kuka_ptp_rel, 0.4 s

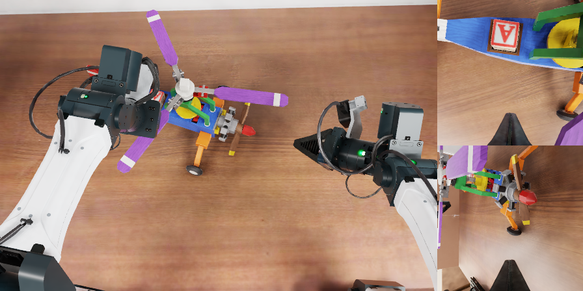R joints -5 75 42 -23 -52 26, 301 -140 173, 42 76 -49, 0 -54 -84, 0. L joints -13 91 75 -50 -1 0, 367 165 174, 39 -8 -92, -21 -98 0, 0. Camera 24 20 904, 36 0 -93, -3 -100 -1

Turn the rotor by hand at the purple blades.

L: PTP_REL {A1 -3.45, A2 -2.37, A3 -2.17, A4 -0.22, A5 0.18, A6 0.22}
